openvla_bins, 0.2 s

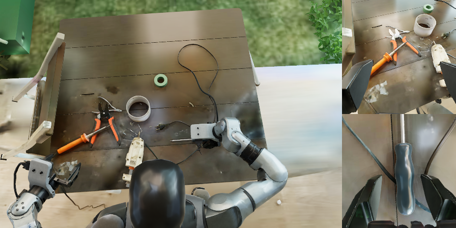R 122 90 975, -33 30 89, 0 -95 32, 48. L -301 135 766, 28 -58 77, 95 28 -13, 82. Camera 976, -1 -31 -95

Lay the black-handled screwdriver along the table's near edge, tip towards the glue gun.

128 128 128 128 128 128 149 128 128 128 128 128 128 255
